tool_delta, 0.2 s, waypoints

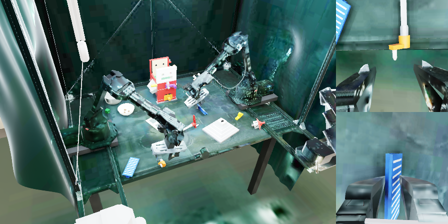R 191 908 1210, 18 90 38, 82 -35 44, 18. L -13 854 738, -28 95 12, 91 21 36, 54. Camera 936, 0 62 78, 100 0 0

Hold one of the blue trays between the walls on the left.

R496495502500500499482 L500500500500500500501
